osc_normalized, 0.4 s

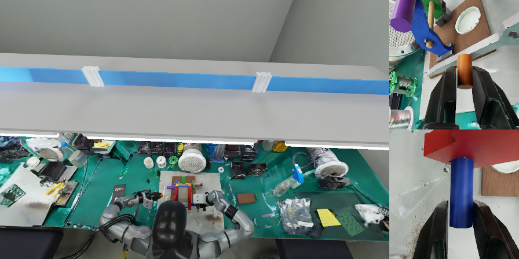R 214 -93 92, -5 52 -85, 99 10 0, 19. L 249 149 82, 36 -82 -44, -74 3 -67, 14. Camera -48 -66 1090, 64 3 -76, 7 -100 2

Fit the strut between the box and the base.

[0.000, 0.000, 0.000, 0.000, 0.000, 0.000, 0.60, -0.009, -0.009, 0.002, -0.013, 0.005, 0.015, 1.00]
